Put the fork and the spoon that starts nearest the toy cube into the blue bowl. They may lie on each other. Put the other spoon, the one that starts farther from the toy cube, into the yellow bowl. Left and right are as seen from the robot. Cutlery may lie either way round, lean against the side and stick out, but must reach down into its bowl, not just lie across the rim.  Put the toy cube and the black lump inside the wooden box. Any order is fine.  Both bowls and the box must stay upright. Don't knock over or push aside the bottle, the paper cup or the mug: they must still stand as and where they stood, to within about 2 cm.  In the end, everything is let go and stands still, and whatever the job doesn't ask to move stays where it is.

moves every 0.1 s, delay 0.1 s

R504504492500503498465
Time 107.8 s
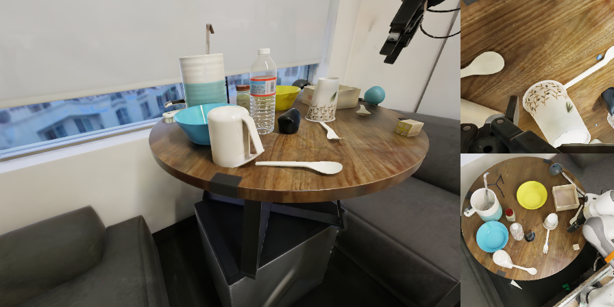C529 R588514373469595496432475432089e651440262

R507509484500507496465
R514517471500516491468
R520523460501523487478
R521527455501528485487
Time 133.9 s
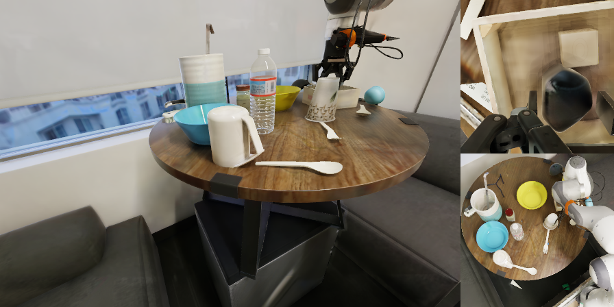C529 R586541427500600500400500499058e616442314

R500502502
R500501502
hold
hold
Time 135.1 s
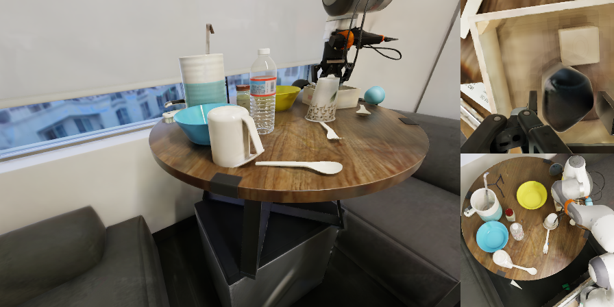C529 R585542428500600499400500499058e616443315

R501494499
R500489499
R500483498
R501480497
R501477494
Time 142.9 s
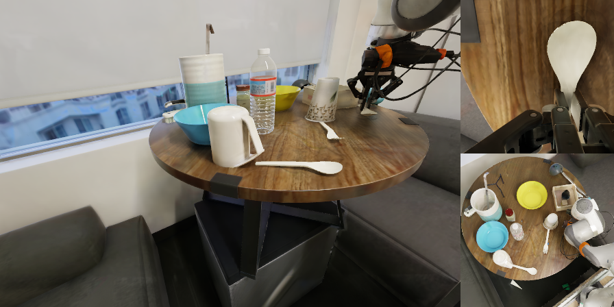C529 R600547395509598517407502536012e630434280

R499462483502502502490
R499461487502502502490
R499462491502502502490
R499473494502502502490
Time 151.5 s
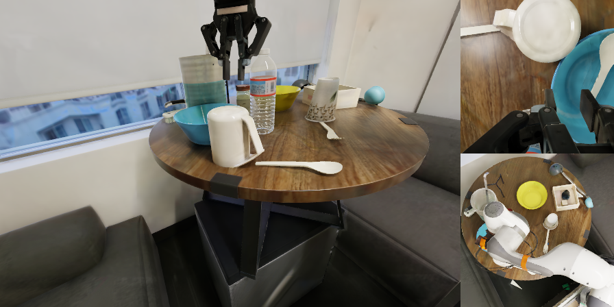C529 R501513350493599485409500540033e607438295

R597522477508489497500
R593531495509490498500
R589538509509490498500
R580542523509491498500
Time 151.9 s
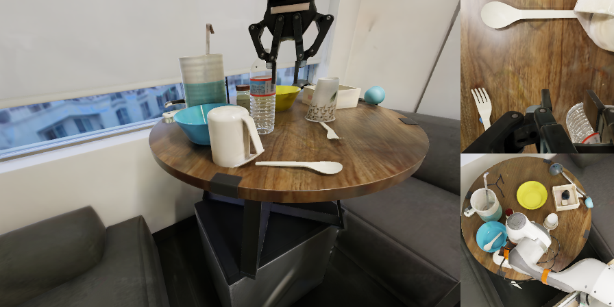C529 R525517345498599490405501530036e623434281

R571544531509491498500
R559542534508492499500
R550540534507493498500
R541535531506495498500
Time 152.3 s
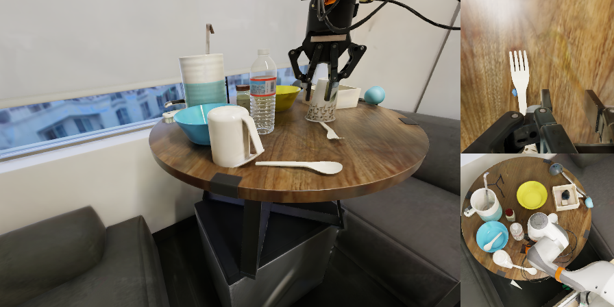C529 R546530355499600495402500522036e630434275

R535532529505496498500
R527529524504497498500
R521528521504498498500
R515525516503498498500
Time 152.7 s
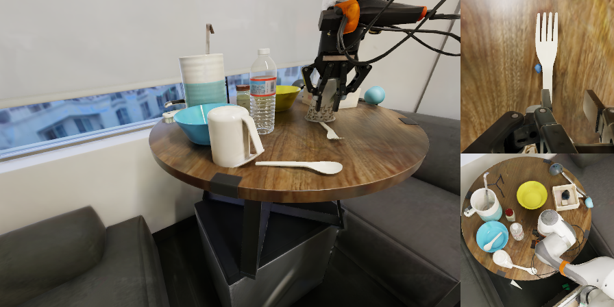C529 R554537362498600497402499520036e630434276

R511522512503498498500
R508516509503498498500
R506511506503498498500
R506507505503498498500
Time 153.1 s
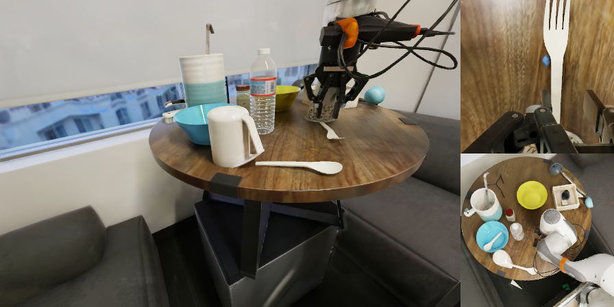C529 R556542364498600497402499520036e629434278

R506505505503498498500
R506505505502498498500
R506505504502499498500
R505505503
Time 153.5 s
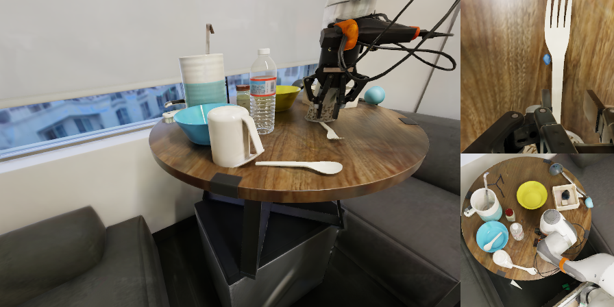C529 R556542365499600498402499519036e629434278

R503504502
R501502501
hold
hold
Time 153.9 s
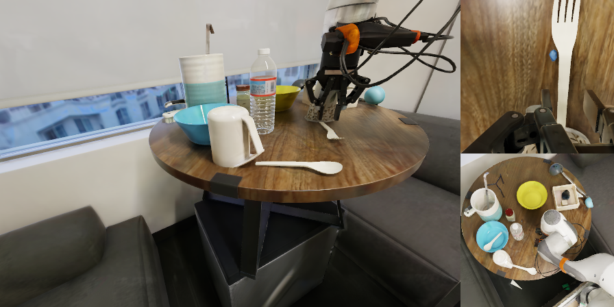C529 R557543366500600499402500519036e629434278

hold
hold
hold
hold
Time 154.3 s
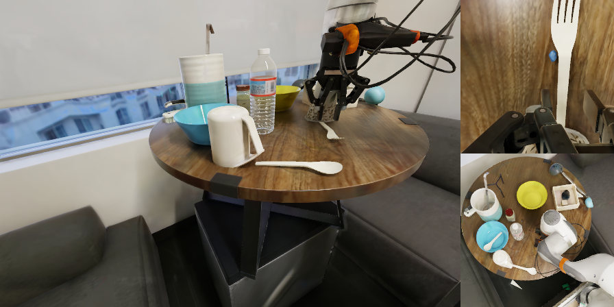C529 R557543365500600499402500519036e628434278

R500504500500500500500
R500508500
R500510500500499500500
R501512499
R501509499
R501509499
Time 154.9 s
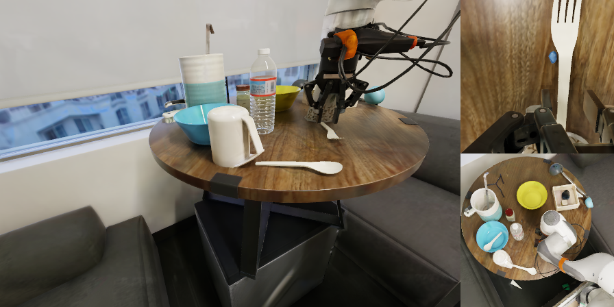C529 R557546366500600499402500519036e628434279

R501509499
R501509499
R501507499
R501505499
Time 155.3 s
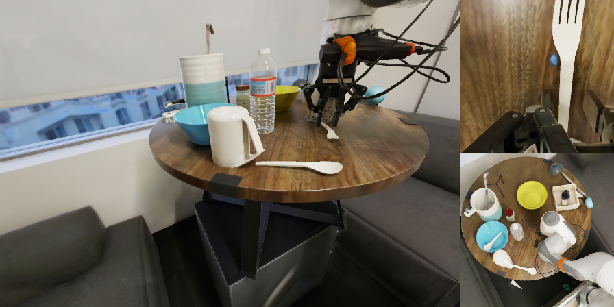C529 R557548365500600499402500519036e627434280

R501502499
hold
hold
R501501500500499500464
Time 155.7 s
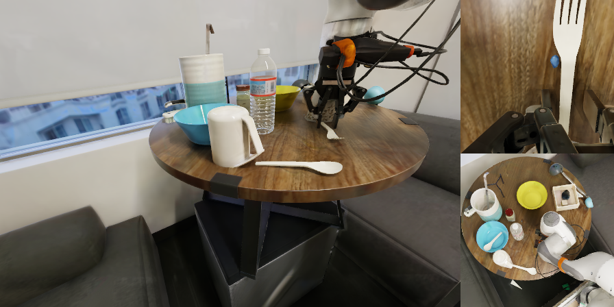C529 R557549365500600499402500519036e627434280

R501501500500499500464
R501501500500499500467
R500500500500499500477
R500500500500500500487
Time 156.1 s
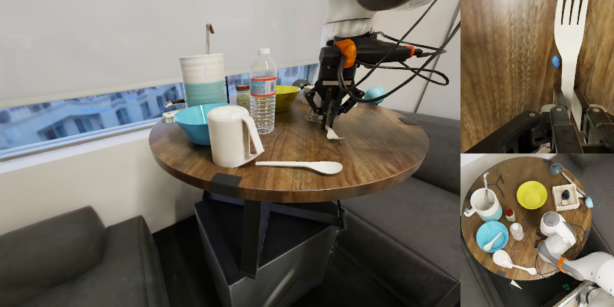C529 R557549365500600499402500518010e627434280

R500500500500500500491
R500500500500500500491
R500500500500500500491
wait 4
R500500496
R499499493
R498498489
R498498485
R497492483
R498486482
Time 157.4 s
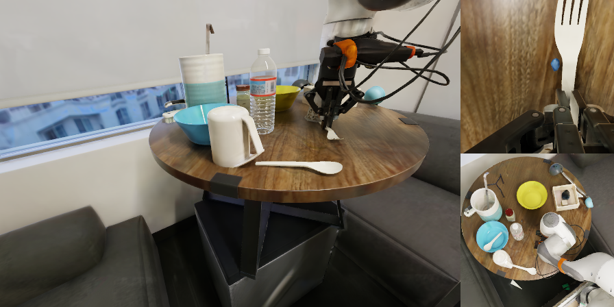C529 R557549364500600499401500516010e628434279

R498472483
R499460483
R499454485
R498451487499503500491
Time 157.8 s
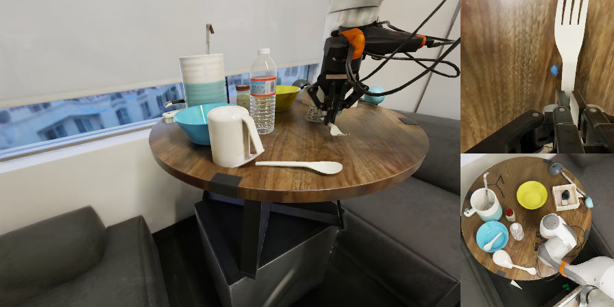C529 R557542362500600501401500515010e630434275

R497464490499503500491
R496477491498503500491
R496488492498503500491
R496494492497503500491
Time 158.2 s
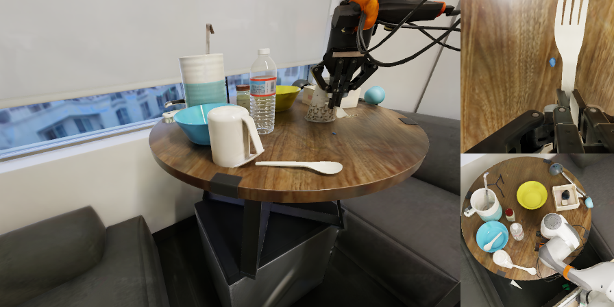C529 R557534361500600502401500515010e633435271

R496495492497503500491
R496495492497503500491
R495494494498503500491
R496495496
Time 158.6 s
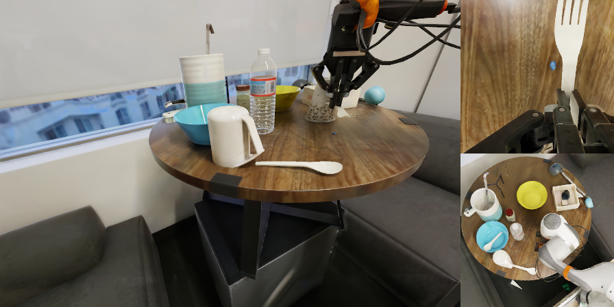C529 R557534360500600501401500516010e633435271

R498497498
hold
hold
hold
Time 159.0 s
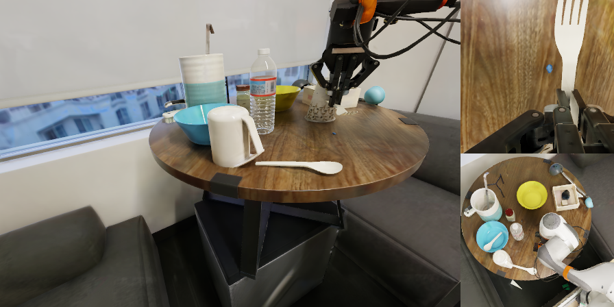C529 R556533359500600500402500518010e634435271

hold
R497491498
R493481496
R481461490502502500491
R470446485503504500491
R458436483506508499491
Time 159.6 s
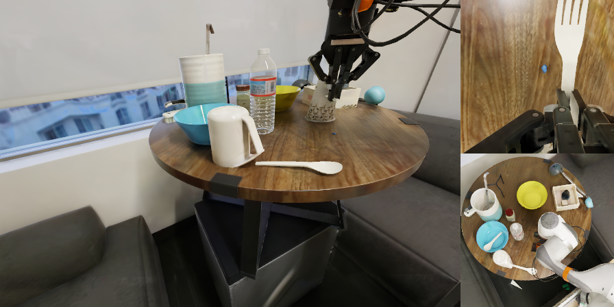C529 R552525357501600500402500519010e633435270

R451433483509511498491
R443437490511514497491
R440442498513516495491
R433454512513518493491
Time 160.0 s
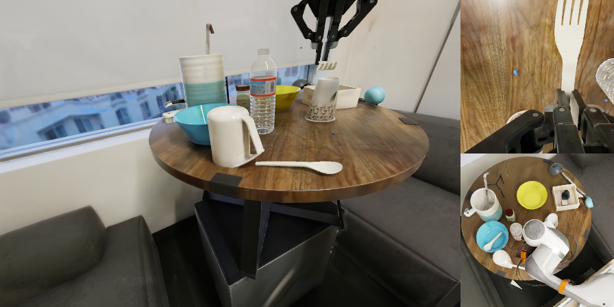C529 R539506350501600509405499530010e631435269

R426464524513520492491
R420480539512521491491
R416492549511522491491
R416509557510522491491
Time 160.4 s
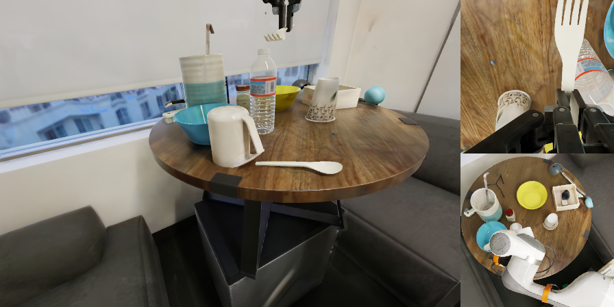C529 R520494351511597523412499547010e618435279

R415522560509522492491
R422539556508520492491
R429552551508519492491
R445561539507517493491
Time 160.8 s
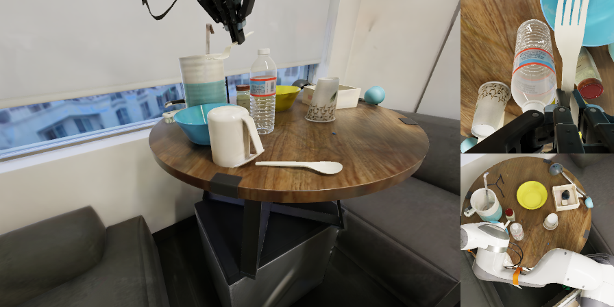C529 R500499365526592531423500564010e594444301

R459566530506515493491
R474561520505511495491
R484553514504508496491
R491543510503504498491
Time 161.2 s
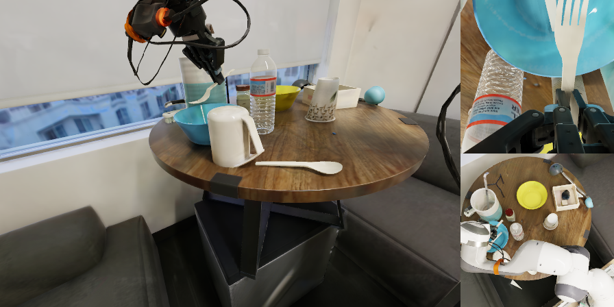C529 R489521372537588530435502576010e576460311

R495536508503501499491
R495531508503499501491
R497531507503498501491
R498528506503498501491
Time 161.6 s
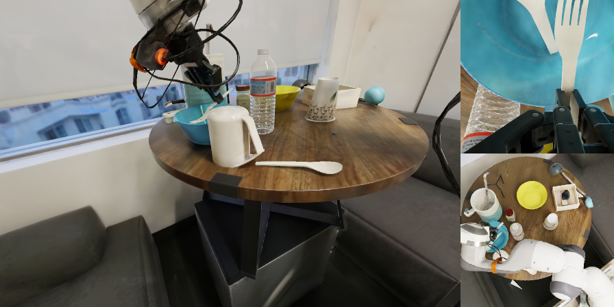C529 R488529373539587529437502578010e573464312

R500525505503498500491
R500518505
R499512506
R499509507502498501516
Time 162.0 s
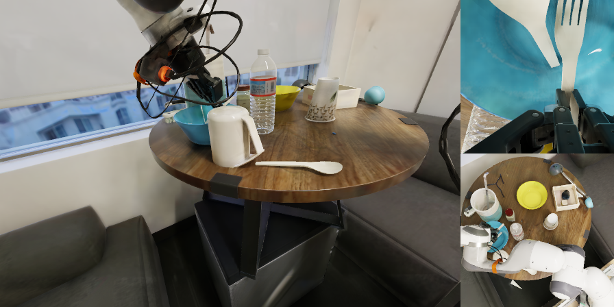C529 R488535372540587530437502578010e573464312

R498507507502498501516
R498507507502498501516
R498507506502497501507
R499506505
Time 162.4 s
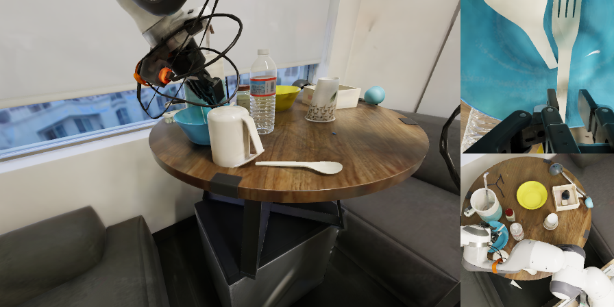C529 R488535373539587530437501578026e573464312

R501504503
R502500502
R502497501
R502496500
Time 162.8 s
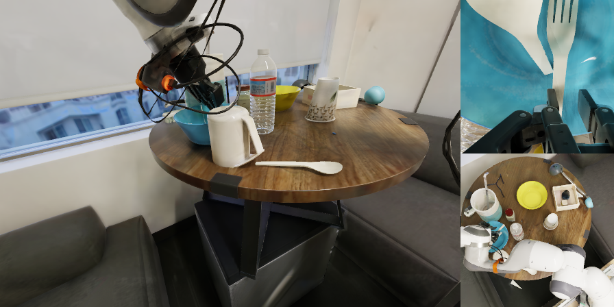C529 R488537374538587532436500577026e573464312

R502496500
R501498499
hold
hold
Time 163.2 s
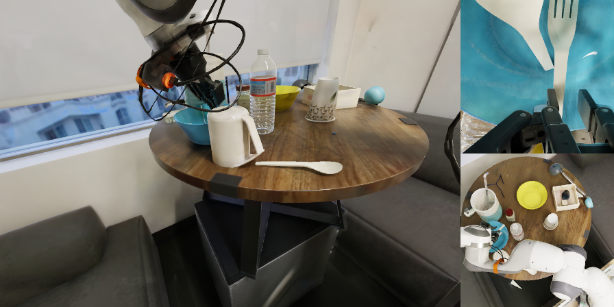C529 R488536374538587532436499577026e574463312

hold
hold
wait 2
R499491500499497500500
R500482499498493501500
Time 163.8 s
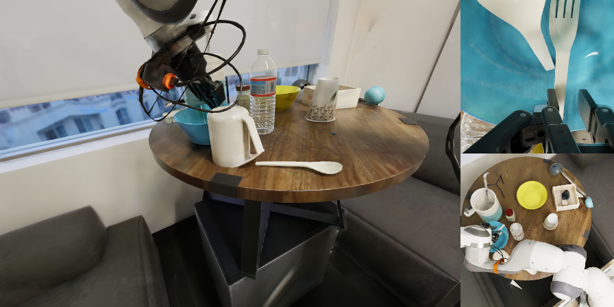C529 R488536374538587532435500576026e574462312

R502466490496484503500
R506454482495477504500
R514452468493472505500
R521455458492469504500
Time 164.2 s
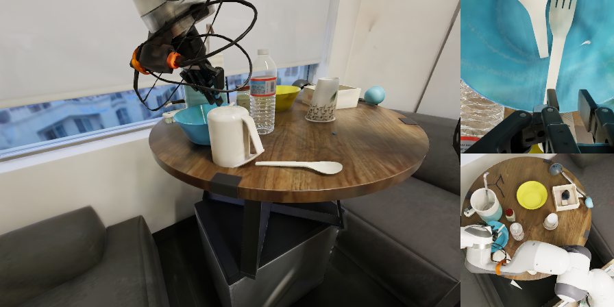C529 R486528373530589536424499565026e579457309

R528465453492467503500
R532474451492466503500
R535483452492466502511
R536488454492467501511
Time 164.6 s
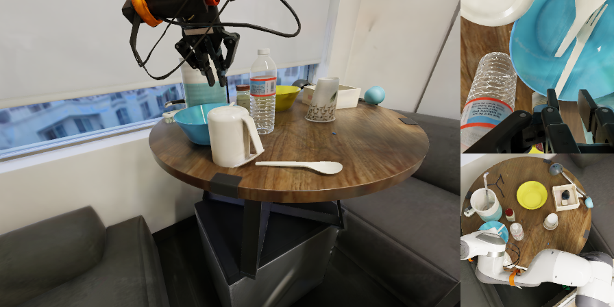C529 R491515359511593534405500532028e597443298

R537492455492467501508
R535494456492466501500
R535497457492466500500
R535498459492466500500
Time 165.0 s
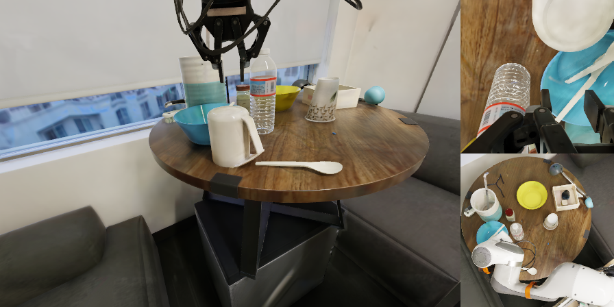C529 R499514348501596529400501503037e610436287

R534502460492466499500
R533504460492466499500
R531509460492465498500
R530512460492465498500
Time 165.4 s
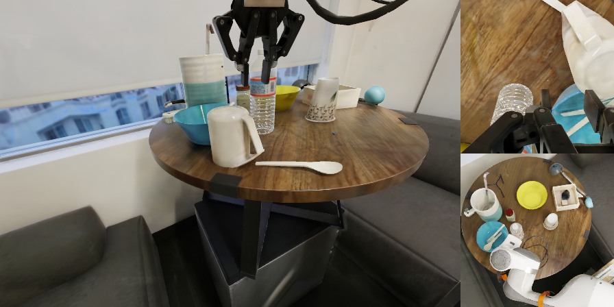C529 R509515338495598519405501469037e622434276

R528519462492465497500
R527524464492465497500
R523533469493465497500
R521539473493465496500
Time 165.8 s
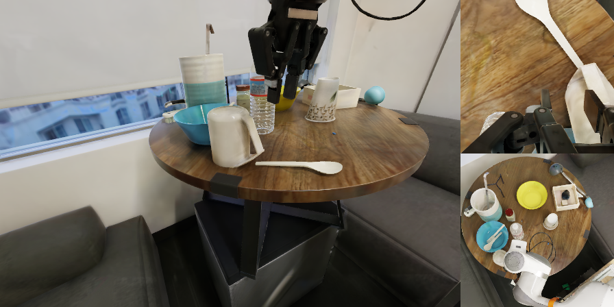C529 R518521328495599509421502438037e630435271

R516542480494468496500
R511542484495471496500
R505537488496477497500
R500532491496481498500
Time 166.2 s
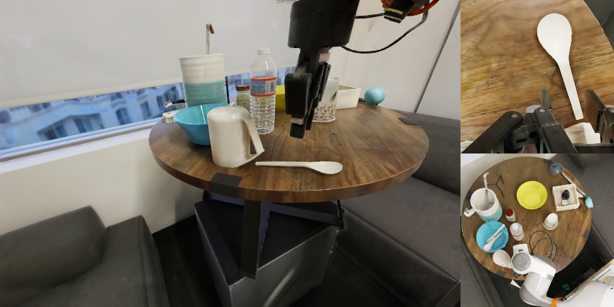C529 R526536323499600503446502416037e632435272

R495525493497486498500
R492518495497489499500
R490510495498493500500
R489504496498495500500
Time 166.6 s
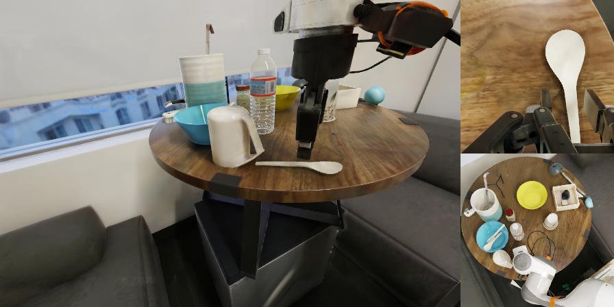C529 R528543322501600501456502410037e630434274

R490500496498497500500
R490498497
R490498497
R490498496
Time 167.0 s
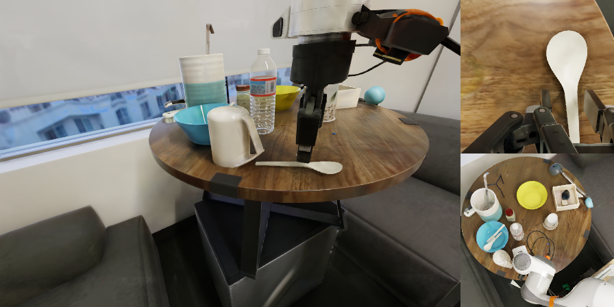C529 R528544322501600501457501410037e629434274

R490497497
R491497498
R493498500
R497499500
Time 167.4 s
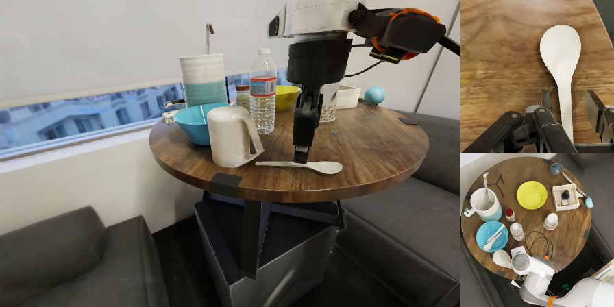C529 R525543321500600500458500409037e628434275

hold
hold
R502499499
R503499499
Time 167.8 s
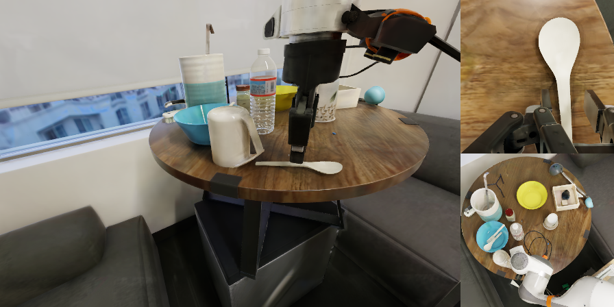C529 R524544321500600500458500409037e627434276

R502499499
R502499499
R502499500
R501499500
